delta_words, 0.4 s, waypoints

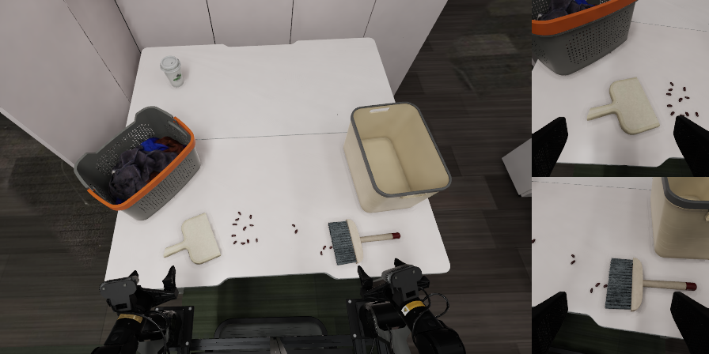R 285 754 113, -16 64 75, 98 4 17, 93. L -297 750 98, -1 60 80, 99 -11 9, 95. Camera 1005, -1 89 45, 100 1 0

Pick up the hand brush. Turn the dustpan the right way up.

R right 7 down 21 away 40 tipnear 22 cw 17 tipleft 11 close 12 L right 3 down 37 away 43 tipnear 20 ccw 14 tipright 22 close 12
